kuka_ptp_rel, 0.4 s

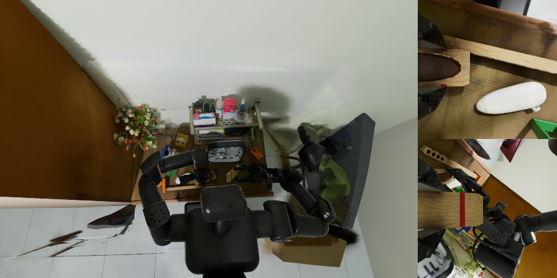R joints 11 -58 24 -94 -3 -62 31, 250 -119 191, 12 99 -11, 77 -3 64, 54. L joints -60 27 -85 -101 -51 -89 -72, 244 86 43, -2 5 -100, 96 28 -1, 54. Camera 72 40 1344, 33 -1 -94, -4 -100 0

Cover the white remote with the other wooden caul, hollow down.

R: GRIP(12.3)
L: PTP_REL {A1 -12.04, A2 -11.74, A3 -15.42, A4 3.93, A5 -14.51, A6 0.84, A7 24.59}
L: GRIP(12.6)
